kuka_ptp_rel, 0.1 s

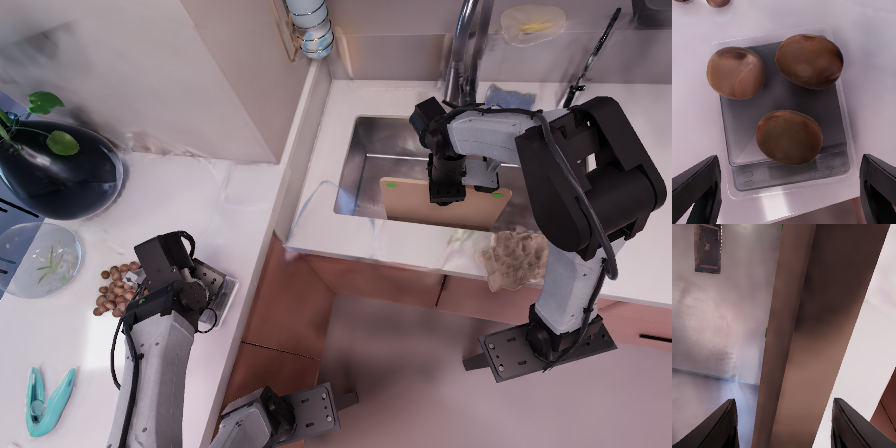R joints 10 110 68 -44 2 117, 344 -199 357, 7 -3 -100, -95 30 -7, 46. L joints 8 67 42 -38 -19 -34, 257 344 455, 37 39 -84, 73 -68 0, 69. Camera 3 -1 1080, 43 6 -90, -25 -95 -19

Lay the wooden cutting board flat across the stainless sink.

R: PTP_REL {A1 -0.02, A2 0.32, A3 -0.23, A4 0.51, A5 0.00, A6 -0.02}
R: GRIP(44.9)
L: GRIP(67.9)
